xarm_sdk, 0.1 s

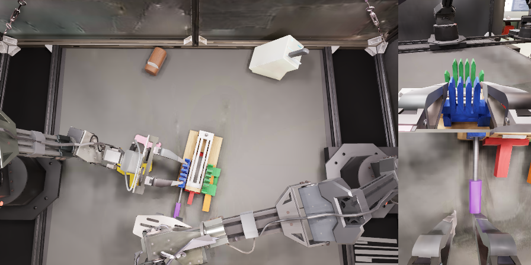R -113 67 22, -2 -1 -100, -22 -98 2, 21. L 18 35 90, -23 -96 -12, -97 24 -1, 44. Camera -3 0 769, 18 -2 -98, 0 -100 2
right.set_servo_cartesian([-112.5, 67.1, 22.4, 178.9, 0.9, -12.7])
right.set_gripper_position(264)
left.set_servo_cartesian([18.1, 34.6, 89.8, -176.0, -82.9, -107.6])
left.set_gripper_position(562)

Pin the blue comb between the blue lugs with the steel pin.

right.set_servo_cartesian([-77.3, 66.4, 23.7, 178.6, 0.1, -14.5])
right.set_gripper_position(256)
left.set_servo_cartesian([17.7, 35.4, 88.9, -176.3, -82.7, -107.8])
left.set_gripper_position(0)
